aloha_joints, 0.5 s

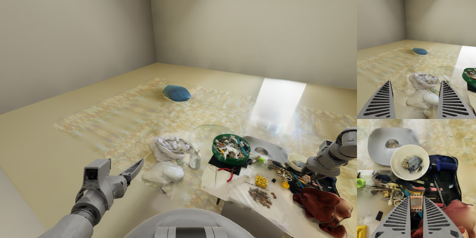R joints 0 -79 -69 -70 121 -45 -31, 488 -612 78, 26 -17 -95, -54 -84 0, 29. L joints 107 0 -5 -162 -3 36 -3, 408 242 290, 93 -2 -36, -2 -100 0, 119. Base. Camera 38 26 737, 83 2 -56, 1 -100 -2
[1.864, -0.002, -0.088, -2.831, -0.059, 0.634, -0.054, 0.99, -0.007, -1.371, -1.212, -1.222, 2.111, -0.788, -0.544, 0.25, 0.000, 0.000, 0.000]

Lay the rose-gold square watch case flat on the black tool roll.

[1.864, -0.002, -0.088, -2.831, -0.059, 0.634, -0.054, 0.99, -0.064, -1.285, -1.103, -1.018, 1.941, -0.864, -0.401, 0.21, 0.000, 0.000, 0.000]
